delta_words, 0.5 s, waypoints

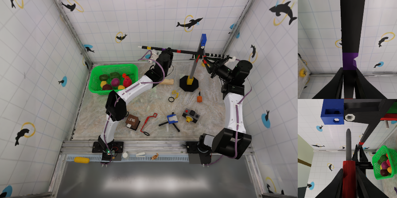R 278 544 544, -64 0 77, 0 100 0, 16. L 100 588 675, 27 2 96, 4 -100 1, 14. Camera 945, -3 87 50, 100 4 0

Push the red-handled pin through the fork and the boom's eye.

R close 16 L right 4 down 16 near 3 tipright 1 close 14
